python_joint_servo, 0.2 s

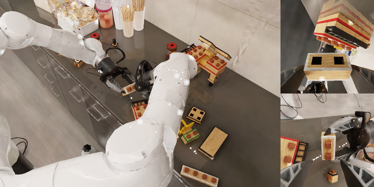R joints 19 -59 -30 -68 17 -53 40, 509 -36 149, -3 62 -78, 19 77 61, 45. L joints -1 -59 45 -60 66 15 66, 500 13 99, 1 -98 -18, 94 7 -33, 63. Camera 133 -458 807, 42 46 -78, 74 -67 0
right.servo_j([0.325, -1.025, -0.531, -1.191, 0.301, -0.919, 0.705])
right.gripper.move(0.045)
left.servo_j([-0.011, -1.023, 0.781, -1.055, 1.146, 0.265, 1.153])
left.gripper.move(0.063)

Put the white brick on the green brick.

right.servo_j([0.288, -1.017, -0.471, -1.195, 0.247, -0.933, 0.693])
right.gripper.move(0.044)
left.servo_j([-0.014, -1.024, 0.780, -1.051, 1.147, 0.270, 1.154])
left.gripper.move(0.022)
